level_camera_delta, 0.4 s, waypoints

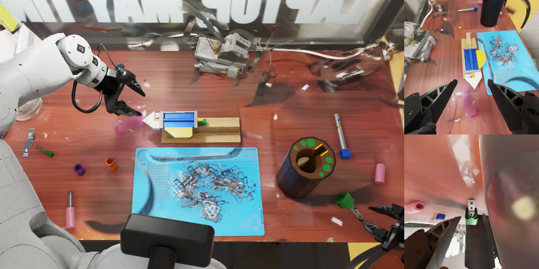R 475 1074 237, -57 63 53, -68 -1 -73, 52. L -178 946 534, 57 82 -5, -8 0 -100, 70. Camera 1121, 0 91 42, 100 0 0

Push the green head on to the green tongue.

R478526521500500500501 L500500500500500500501
